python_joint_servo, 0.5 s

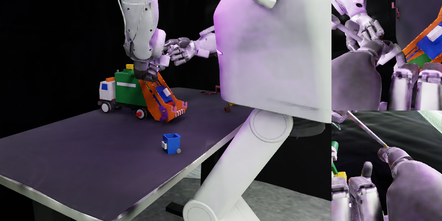R joints 77 -59 -6 108 -12 -10 7, 439 -42 265, 2 100 9, -78 -4 62, 20, tips -38 -80 197, -34 -106 195, -18 -75 99, 1 -78 91, 19 -87 80. L joints 131 -34 -71 115 9 -12 19, 384 39 206, -18 -93 -33, 76 9 -65, 13, tips -40 85 193, -39 105 194, -17 75 101, 3 76 93, 21 82 84. Camera -227 922 338, 54 -80 -26, -83 -56 0
right.servo_j([1.340, -1.027, -0.105, 1.879, -0.213, -0.179, 0.121])
right.gripper.move(0.020)
right.move_thumb(-0.038, -0.080, 0.197)
right.move_index(-0.034, -0.106, 0.195)
right.move_middle(-0.018, -0.075, 0.099)
right.move_ring(0.001, -0.078, 0.091)
right.move_little(0.019, -0.087, 0.080)
left.servo_j([2.289, -0.588, -1.241, 2.014, 0.151, -0.217, 0.326])
left.gripper.move(0.013)
left.move_thumb(-0.040, 0.085, 0.193)
left.move_index(-0.039, 0.105, 0.194)
left.move_middle(-0.017, 0.075, 0.101)
left.move_ring(0.003, 0.076, 0.093)
left.move_little(0.021, 0.082, 0.084)

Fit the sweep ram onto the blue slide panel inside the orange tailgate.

right.servo_j([1.340, -0.982, -0.098, 1.882, -0.197, -0.219, 0.105])
right.gripper.move(0.023)
right.move_index(-0.034, -0.105, 0.195)
left.servo_j([2.281, -0.606, -1.227, 2.014, 0.135, -0.219, 0.310])
left.gripper.move(0.000)
